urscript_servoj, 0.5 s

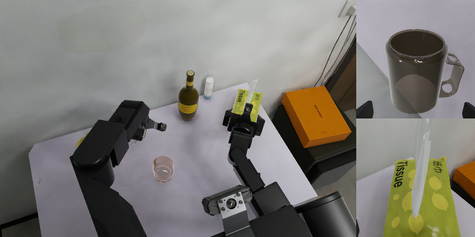R joints -12 7 8 -91 3 -44 39, 502 -331 124, 75 -55 -37, -60 -80 0, 100. L joints 74 -7 -93 45 6 -59 -29, 606 80 96, 35 7 -93, -82 50 -27, 77. Camera -65 179 1188, 50 -21 -84, -35 -94 2
servoj([-0.2153, 0.1267, 0.1397, -1.5808, 0.0542, -0.7706, 0.6722]) # right
rq_move(1) # right
servoj([1.2965, -0.1152, -1.6186, 0.7901, 0.1108, -1.0303, -0.5015]) # left
rq_move(59) # left

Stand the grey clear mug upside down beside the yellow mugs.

rq_move(0) # right
servoj([1.3019, -0.1143, -1.6238, 0.7843, 0.1065, -1.0302, -0.5007]) # left
rq_move(55) # left
